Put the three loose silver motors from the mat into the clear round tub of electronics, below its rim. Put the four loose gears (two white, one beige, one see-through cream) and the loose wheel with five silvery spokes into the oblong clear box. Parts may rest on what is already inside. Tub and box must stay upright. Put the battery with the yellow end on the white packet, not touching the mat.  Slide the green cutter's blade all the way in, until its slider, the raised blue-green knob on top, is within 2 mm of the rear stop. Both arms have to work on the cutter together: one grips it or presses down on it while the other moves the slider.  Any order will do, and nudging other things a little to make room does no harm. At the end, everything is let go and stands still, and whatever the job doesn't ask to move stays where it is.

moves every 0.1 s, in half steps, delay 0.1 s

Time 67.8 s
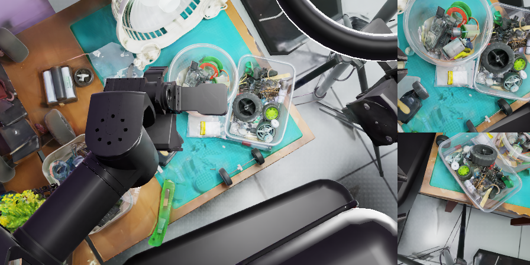C580 R567775310466594505571523566033e643661290 L487778309519597513499514401008e439707228

L621494479504508494493
L619492480504508494493
L617500481505508496493
L617506481505508496493
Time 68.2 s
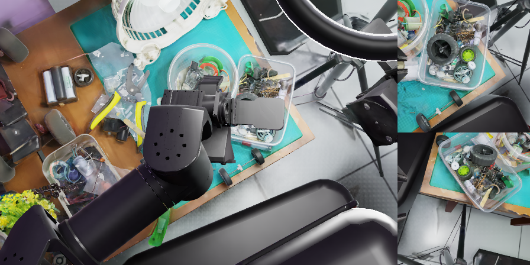C580 R567775310466594505571523566033e643661290 L514777305524596515495517402008e450712231

L591546491502508495493
L562584508502506495493
L529596510
L521582507500502500493
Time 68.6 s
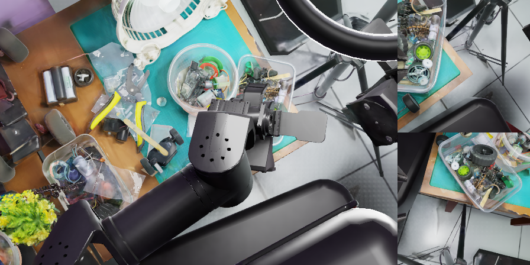C580 R567775310466594505571523566033e643661290 L528787305528595516491520402008e460716233

L511552508
L504532503
L502512504498498501514
L501504502498500501510
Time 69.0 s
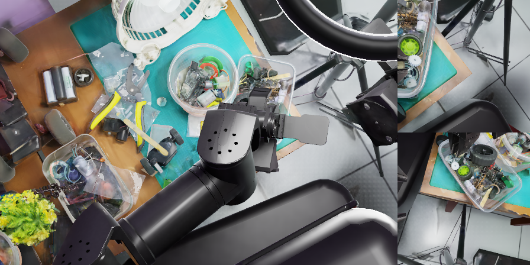C580 R567775310466594505571523566033e643661290 L531797306528595516490519402008e465718233

L499498503500500500508
hold
hold
L499498503
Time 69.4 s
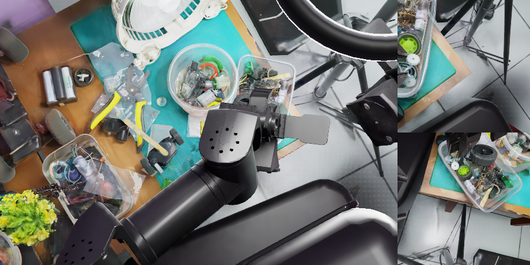C580 R567775310466594505571523566033e643661290 L531797306528595516490519402016e466718234

hold
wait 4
L494476496
L486454494
L471424494
